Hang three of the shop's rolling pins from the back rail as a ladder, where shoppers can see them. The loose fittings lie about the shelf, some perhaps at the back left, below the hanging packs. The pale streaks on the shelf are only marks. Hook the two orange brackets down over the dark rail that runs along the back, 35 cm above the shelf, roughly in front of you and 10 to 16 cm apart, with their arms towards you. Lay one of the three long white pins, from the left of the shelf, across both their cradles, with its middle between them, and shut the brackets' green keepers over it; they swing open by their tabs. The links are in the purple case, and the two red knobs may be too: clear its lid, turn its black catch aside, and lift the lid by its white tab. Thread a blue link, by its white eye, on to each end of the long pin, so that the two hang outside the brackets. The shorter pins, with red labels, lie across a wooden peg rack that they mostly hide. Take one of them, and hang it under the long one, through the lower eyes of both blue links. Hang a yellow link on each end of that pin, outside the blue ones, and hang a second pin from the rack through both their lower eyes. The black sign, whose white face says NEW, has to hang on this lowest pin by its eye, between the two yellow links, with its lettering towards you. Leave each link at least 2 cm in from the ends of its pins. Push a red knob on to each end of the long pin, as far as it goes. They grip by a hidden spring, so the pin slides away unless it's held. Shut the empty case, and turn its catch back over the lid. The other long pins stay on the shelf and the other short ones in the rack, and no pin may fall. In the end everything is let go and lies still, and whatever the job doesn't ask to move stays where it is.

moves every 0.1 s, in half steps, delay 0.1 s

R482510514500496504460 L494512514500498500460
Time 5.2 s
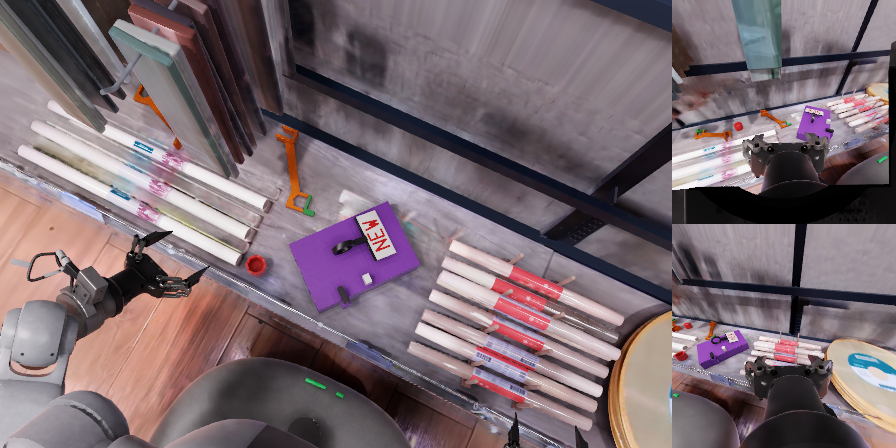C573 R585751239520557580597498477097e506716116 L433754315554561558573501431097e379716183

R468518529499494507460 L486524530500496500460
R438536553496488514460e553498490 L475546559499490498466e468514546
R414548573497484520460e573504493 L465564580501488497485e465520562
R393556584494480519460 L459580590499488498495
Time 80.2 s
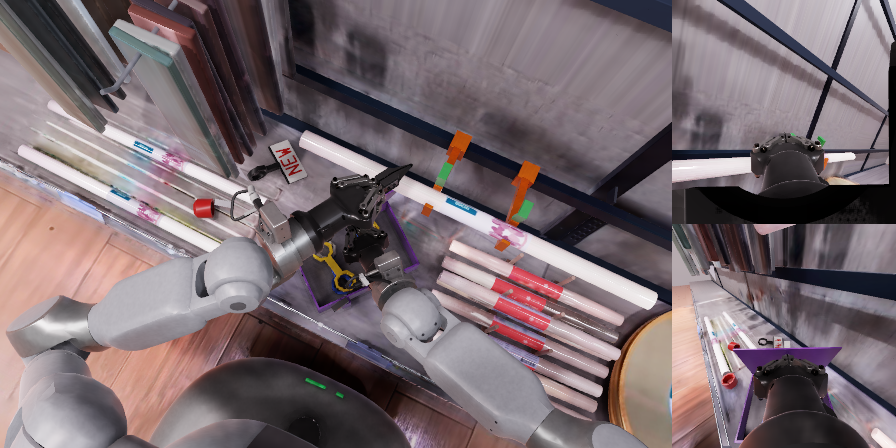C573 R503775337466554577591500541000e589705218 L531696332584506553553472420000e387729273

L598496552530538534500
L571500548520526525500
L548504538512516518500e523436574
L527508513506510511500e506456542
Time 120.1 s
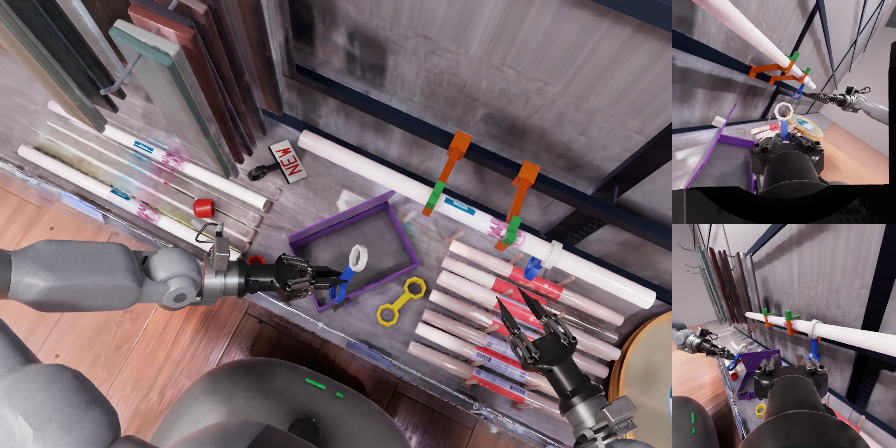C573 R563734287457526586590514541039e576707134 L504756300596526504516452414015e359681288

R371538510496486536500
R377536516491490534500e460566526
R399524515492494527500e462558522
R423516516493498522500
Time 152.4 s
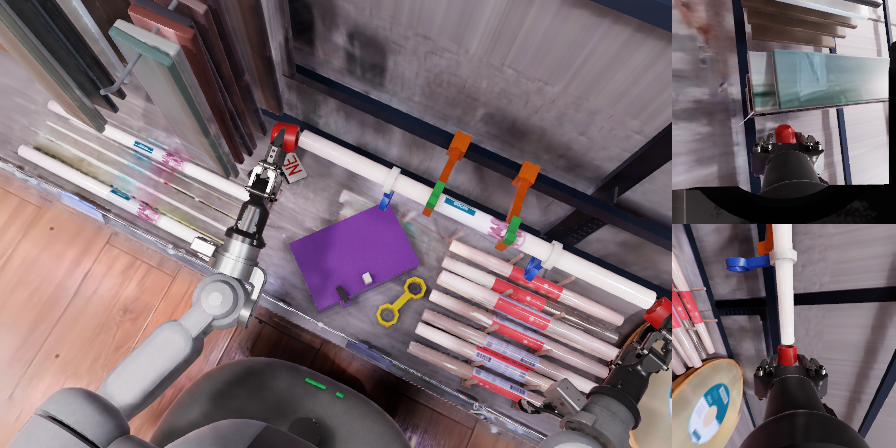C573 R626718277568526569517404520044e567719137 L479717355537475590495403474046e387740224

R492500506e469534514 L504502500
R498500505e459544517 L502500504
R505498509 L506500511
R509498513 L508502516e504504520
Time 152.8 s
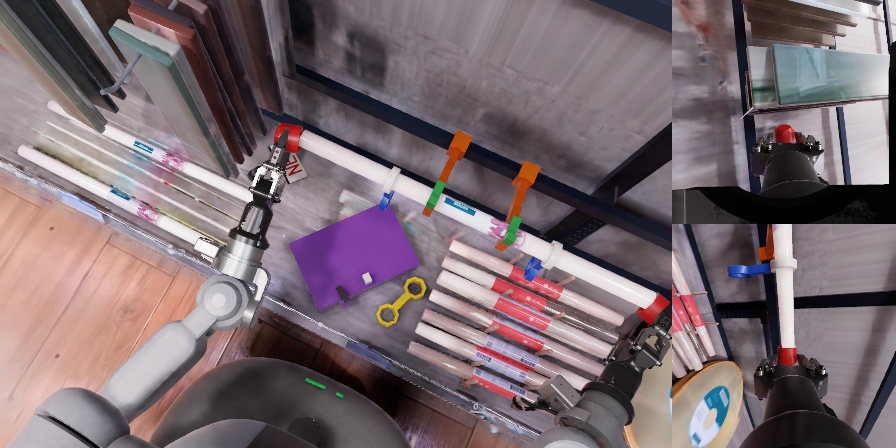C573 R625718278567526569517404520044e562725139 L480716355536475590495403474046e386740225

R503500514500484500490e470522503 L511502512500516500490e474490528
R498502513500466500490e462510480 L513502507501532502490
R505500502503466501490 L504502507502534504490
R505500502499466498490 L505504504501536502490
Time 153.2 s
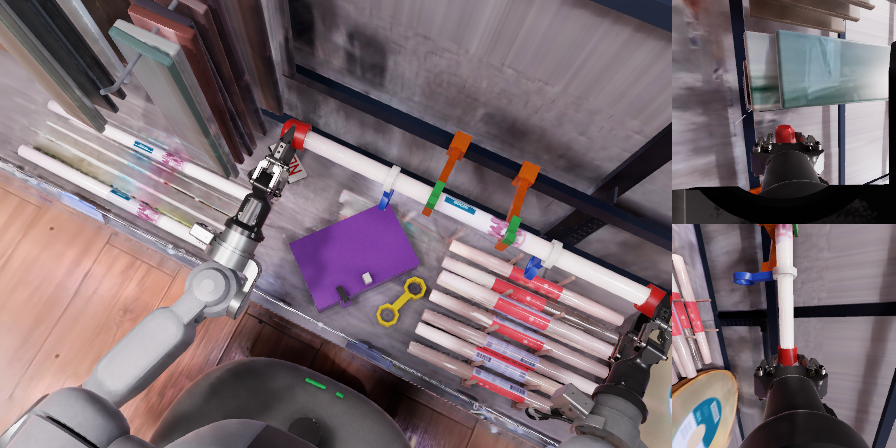C573 R623718282554526580514403522043e559726139 L483716356550474583491404475046e382738230

R504500498499482498490 L502504499501520502490
R499500494 L500504496
R489500501 L507502492
R483498507 L513502491
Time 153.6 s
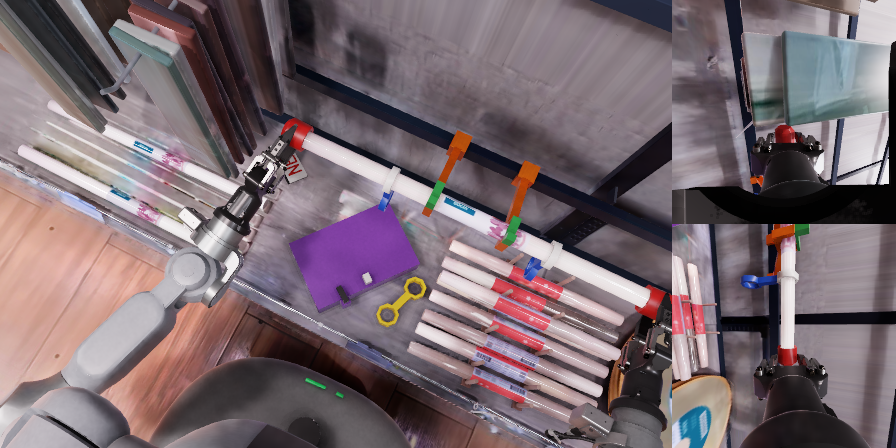C573 R623718282545526585511403523043e559724135 L484716356559474576489404476046e376734234

R478500510 L518502488
R471500513 L524502485
R467500515 L526500484
R470500516 L524500485e515510490
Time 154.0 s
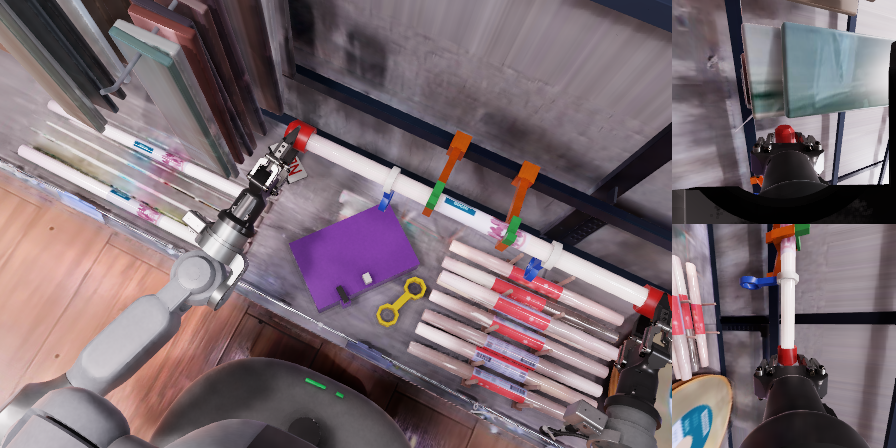C573 R622718282547526584511403523043e559724136 L486717355559474577489404476046e377735233

R474500514 L517500489e513508491
R473500512 L517502489
R474500511 L520502487
R473500512 L522502486
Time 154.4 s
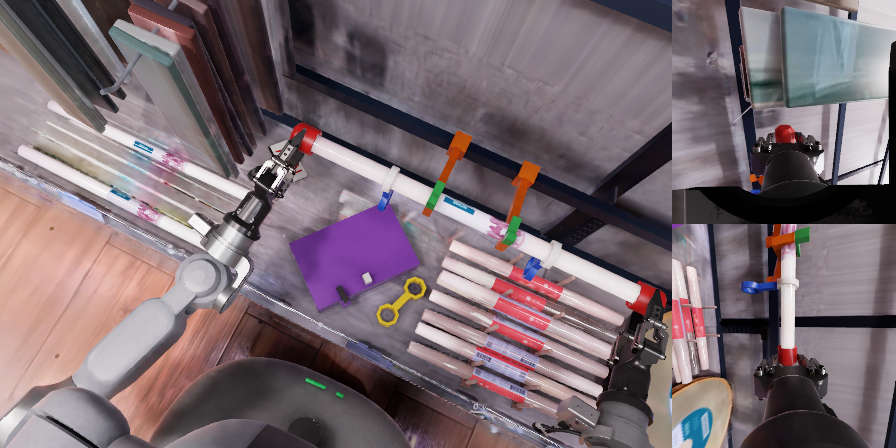C573 R620718284547526585511403523043e559725136 L488716354558474577489404476046e379736232

R476500510 L518502488
R476500510 L518502486
R477500512 L516502487
R477500512 L516502487
R476500510 L516504487
R476500510498494501490 L516502487
R476500510498494501490 L516502487
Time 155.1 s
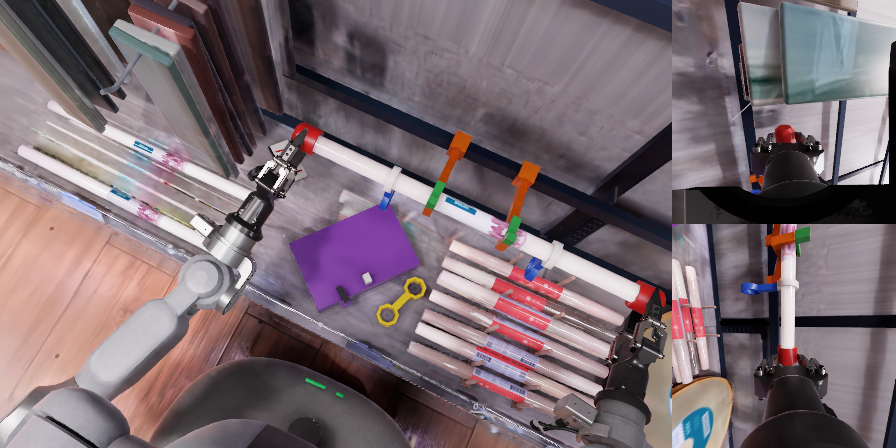C573 R620718284548526584511403523043e559725137 L488716354558474577489404475046e380737232

R476500510 L516504487
R476500510 L516504487
R476500510 L516502487
R476500510 L516502487
R485500506 L507504492
R496500500 L496504497
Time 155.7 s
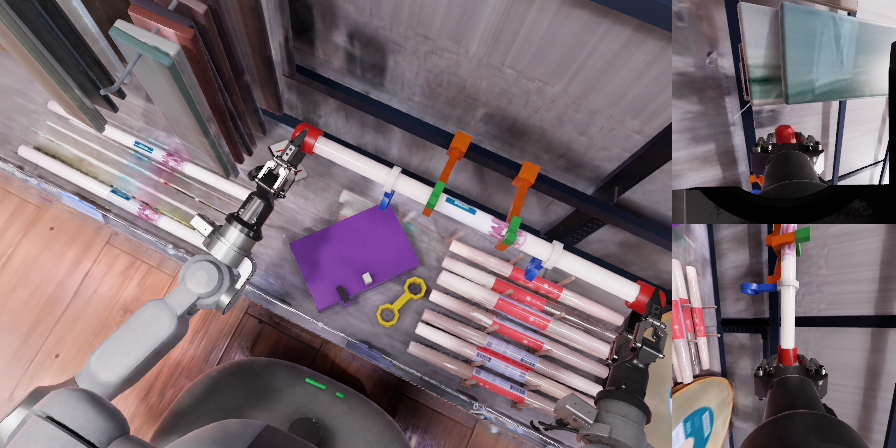C573 R620718284548526584511403524043e559725137 L488716354558474577489404476046e380737232

R496500500500494500523 L498502496500504500521
R495500503500498500523 L501502497500502500521
R498500501500500500518 L499502498500500500516
R496500502500500500505 L500502500
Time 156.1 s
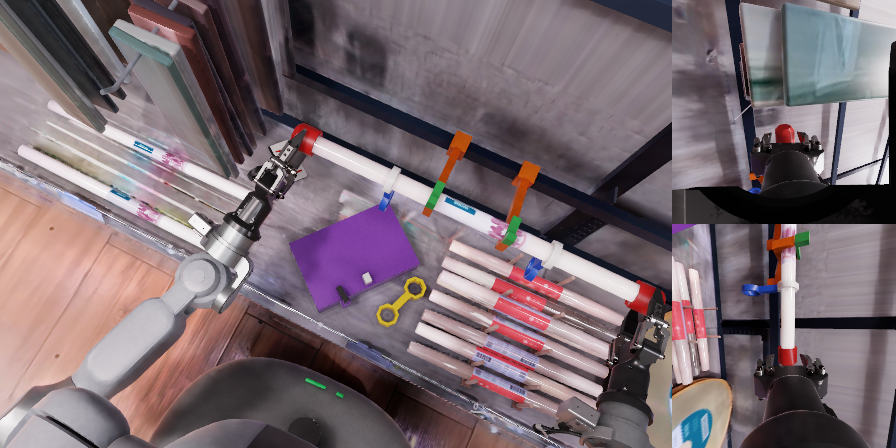C573 R619718284545526585511403524063e559724136 L488716354560474576489404476063e379736232

hold
hold
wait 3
R490494481 L486506482
R479488461 L472510465
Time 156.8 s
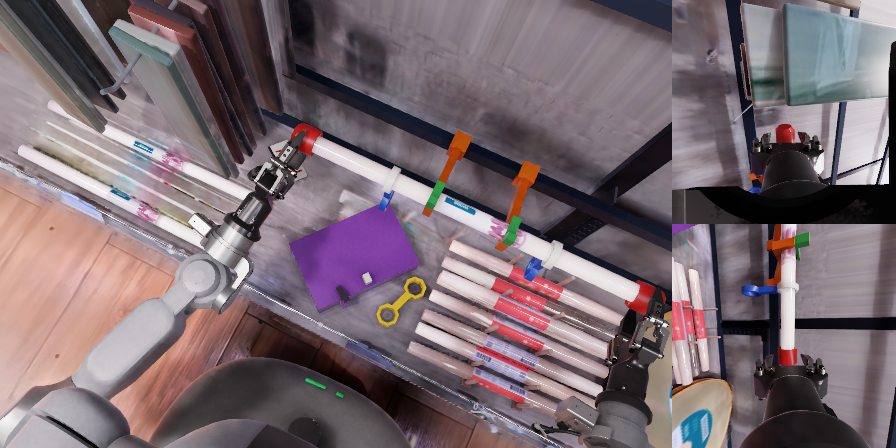C573 R618718283545526585511403524065e557724135 L488717353560474576489404476065e378735231

R466492432513500511485 L470538439494504514470
R456498413524502524485 L472556422489510526470
R463526404540508542489 L501582416483518545480
R466540411553512553500 L527598418480524560495e437440502
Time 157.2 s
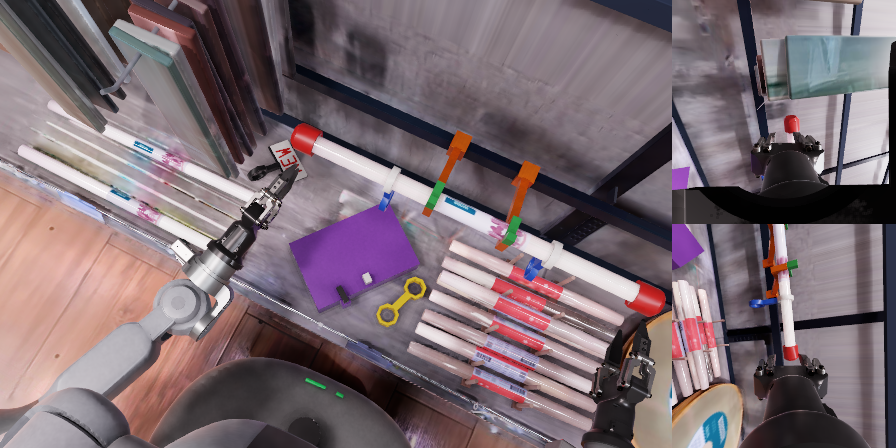C573 R610718270541520589522403512052e539723125 L483728340566488574502402483038e368727224

R475564414545516567500 L543596416482530564500e454454529
R474566421537514573500e392464471 L547592418485530562500
R477558435527512572500e438452465 L556590418490534562500
R479562448515510571500 L563590419491538559500
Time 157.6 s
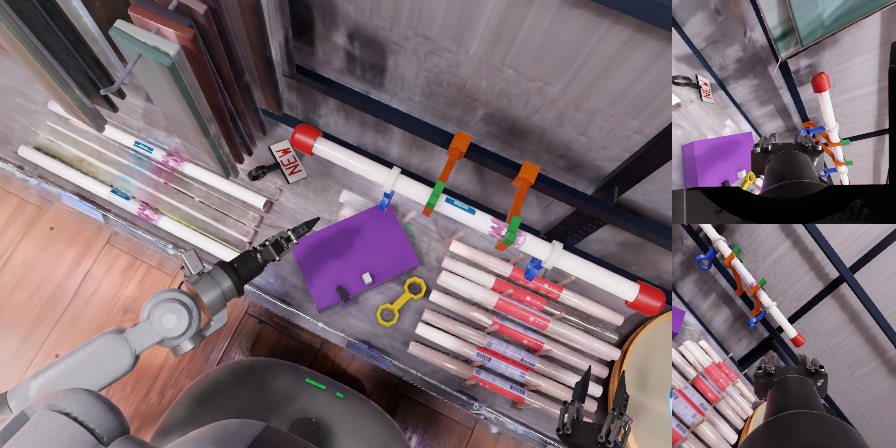C573 R602728255541511590565427479050e511720119 L491751323575532558545411490036e359718232

R484542466509508554500 L568588423495542559500
R492528477503508539500e505466475 L570590427499544557500
R495516487501506527500e522464470 L573592434506544554500e597570575
R493512495500500516500 L577596436509544552500e615570570
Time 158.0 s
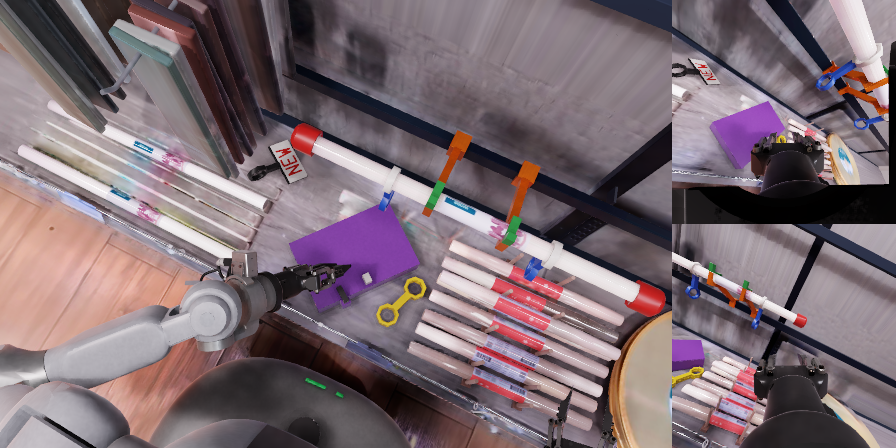C573 R599736248541522589586458471050e507714115 L505771307567566535574438473036e368725251

R490520494498504530500 L573590445515538544500
R489534488496508548500 L564582459518536538500
R487536493492514561500e533498494 L541566467512526527500e564512557
R491544496486518571500e557510501 L526544484511516517500e539496556
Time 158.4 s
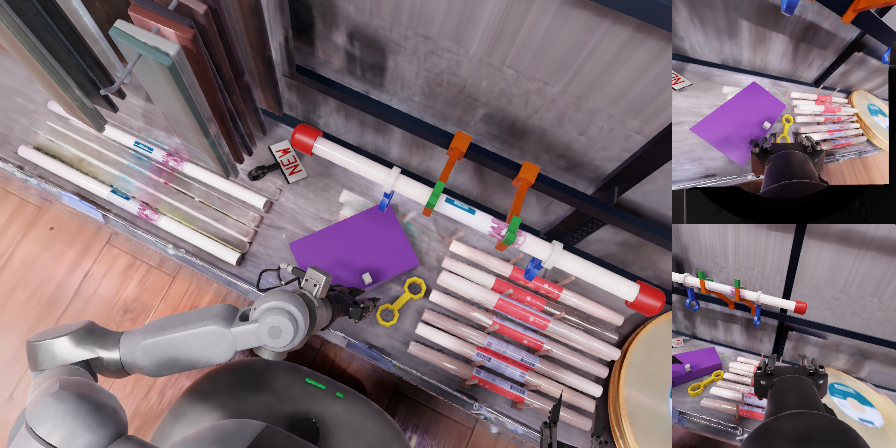C573 R597743246537536586593484466050e511712113 L519788296553581526578466447036e389736262

R491542509483520570500 L512534493512512514500
R500544513479524568500 L512530493510510510500
R499548523476526565500e728408485 L527546488519516515500e545498537
R496574522465530575500e747408521 L536568487530522522500e565500545
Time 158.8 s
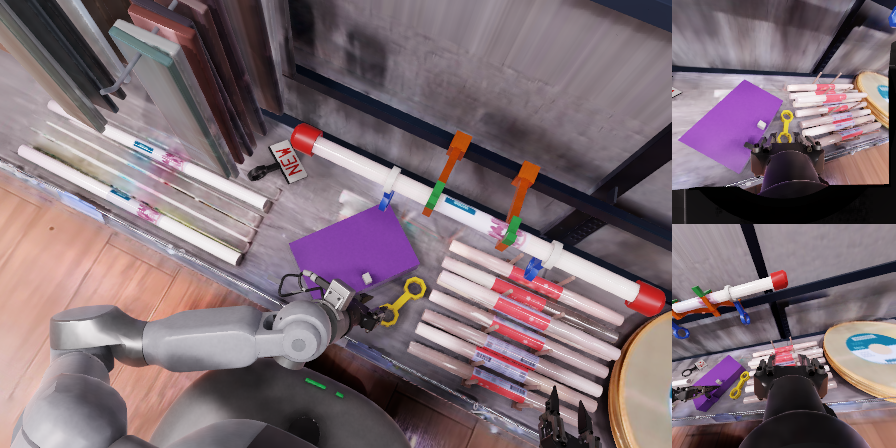C573 R596751248527558577584525451050e530711113 L523795295548583529575479438036e396736269

R497590533461540584500e745436569 L530566484528520519500
R501600540455548590500e749434605 L519554490521514514500
R505608543450554590500e740426633 L507530496511508508500e525492525
R511614542449560586500e716430650 L502508499e513486534
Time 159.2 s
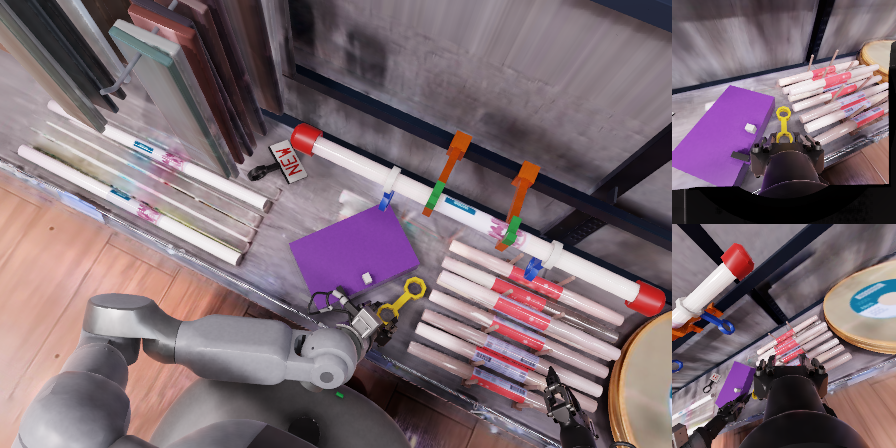C573 R595760257513574566557549434050e562703120 L529806292543582538568498427036e406737274

R519600526452552567500e654458631 L496500509
R525580509462540543500e584494598 L497502504
R522552504480522518500
R503536510491516514500 Le507486526
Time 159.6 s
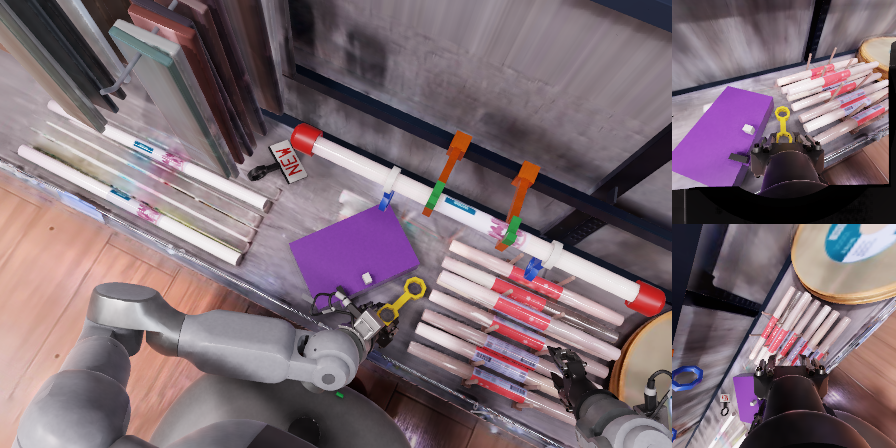C573 R598774263498589545515545412050e586700141 L529807292543582539567500426036e408735278

R510548536491532521500 Le507482530
R517568554488546529500e475604588 L497498506
R513582568493552529500e462610595
R516586573495554525500
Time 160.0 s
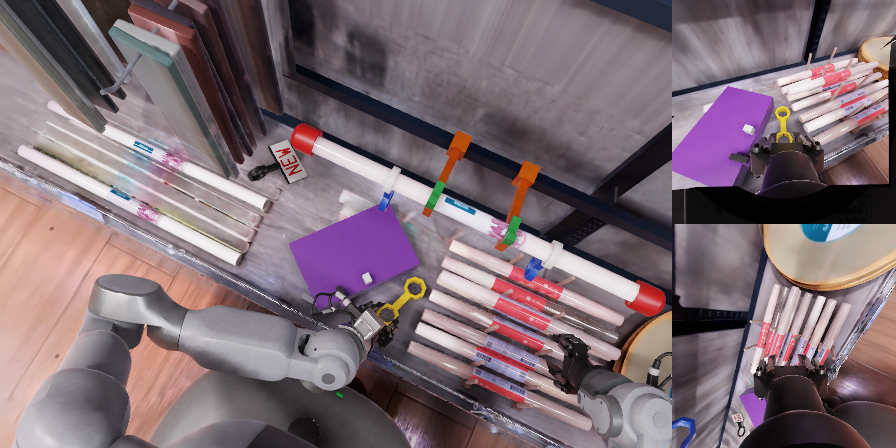C573 R602784272496592540486539409050e584713153 L529807292542582539567500426036e409734281

R509568556499540519500 Le508486523
R506550537498528513500 Le509484525
R502526517498514505500
R498508505
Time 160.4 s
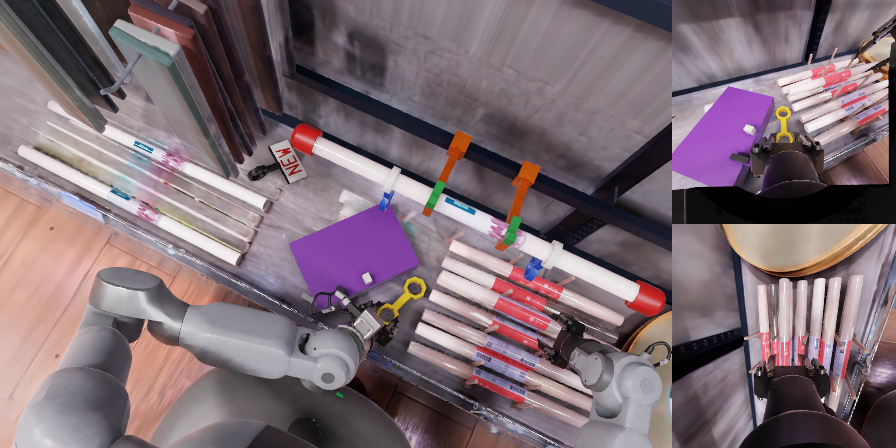C573 R605796282497592539459535416050e579725166 L529806293542582539567500426036e409732283

R501504497
hold
hold
hold
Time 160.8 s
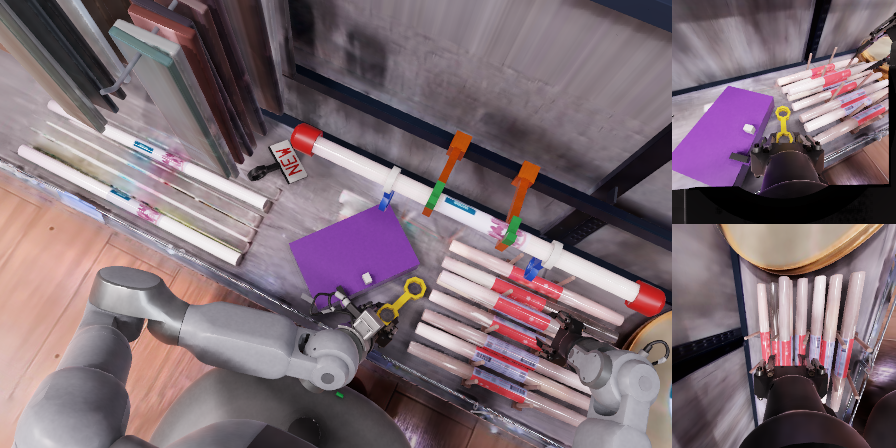C573 R605796282497592540458535416050e578726167 L529807292542582539567500426036e409732284

hold
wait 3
R500518513
R502536524
R493552529 L509518509
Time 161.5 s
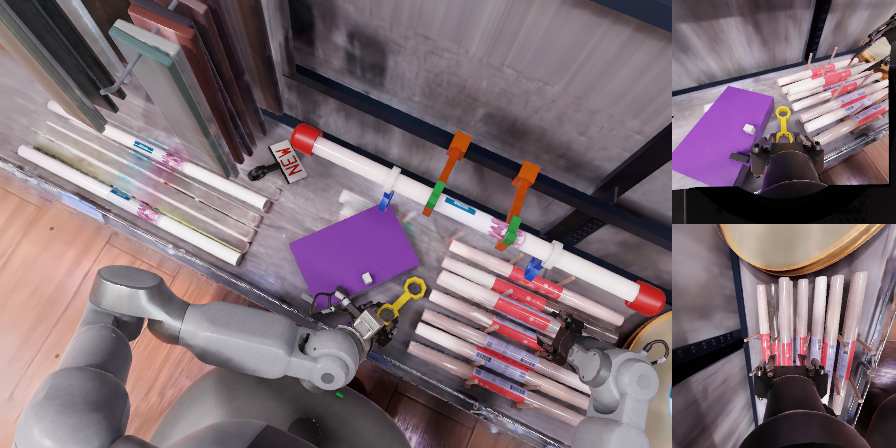C573 R606798284497592540458535416050e578726168 L529807293542582539567500426036e410732284

R491558525 L519536519
R491546516 L525548525
R492530511 L526550527
R498514508500498500468 L518540520
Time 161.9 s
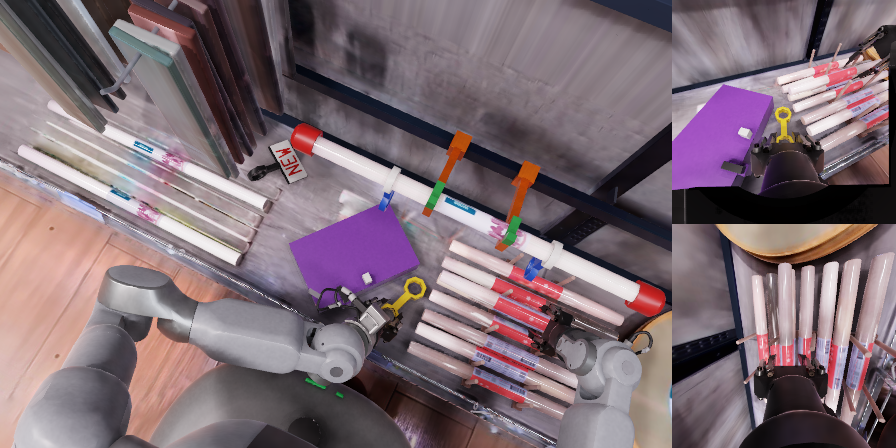C573 R605808288497592539458534416050e576729174 L533815297543582538567500426036e413733284

R497504504500498500468 L509526513
R498500501500500500477 L506512503500500500465
R498500501500500500490 L504504500500500500465
R498500501500498500490 L504500498500502500477
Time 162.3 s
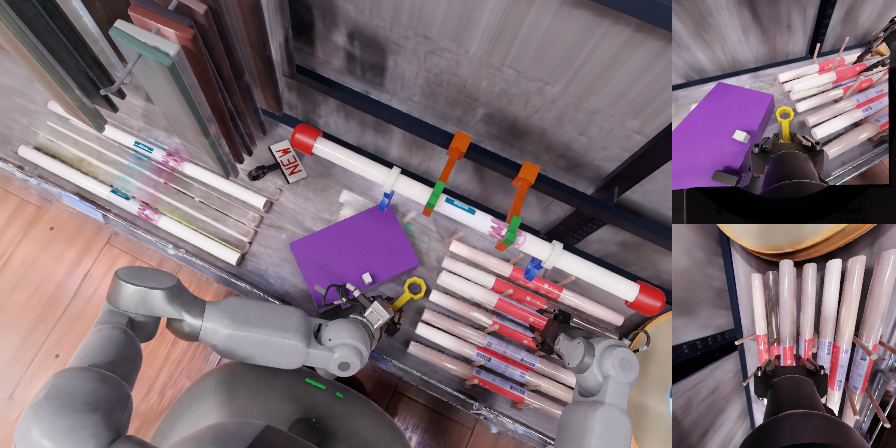C573 R605809288497592540458535416029e576730175 L534818298542582539568500426015e416733284

R498498501500498500489 L504500498500502500486
L504500498500500500486
L504500498500500500486
R496478497
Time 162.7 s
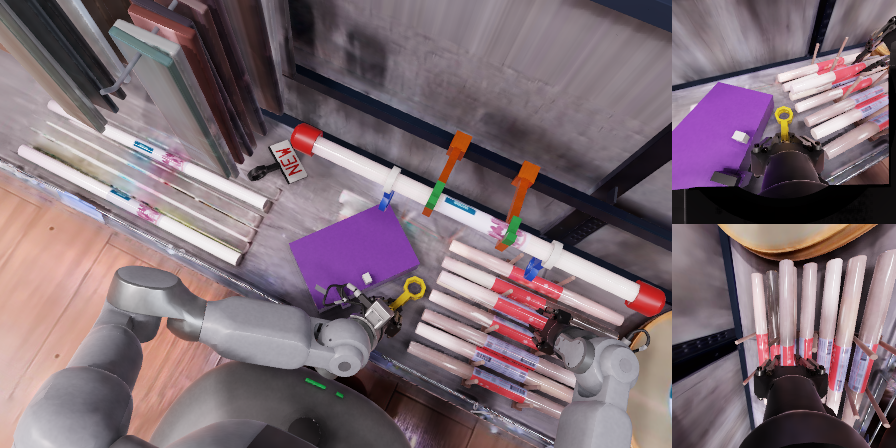C573 R605809288497592540458535416029e576729174 L534818298542582539567500426015e416733284

R495458496
R497422499 L500478500
R500398500 L500456500e495488516
R461398525535500488490 L492420498497504486490e450472525
